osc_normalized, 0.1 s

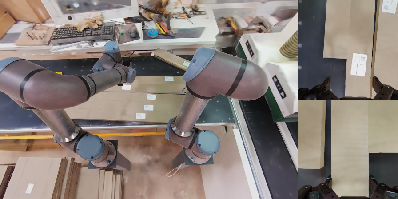R 430 -358 9, 0 0 -100, 100 -7 0, 77. L 482 183 75, 0 0 -100, -100 1 0, 87. Camera -154 -8 975, 47 0 -88, -3 -100 -2

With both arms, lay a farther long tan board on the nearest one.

[0.051, -0.003, 0.001, 0.000, 0.000, 0.016, -0.76, 0.000, 0.000, 0.000, 0.000, 0.000, 0.000, -1.00]
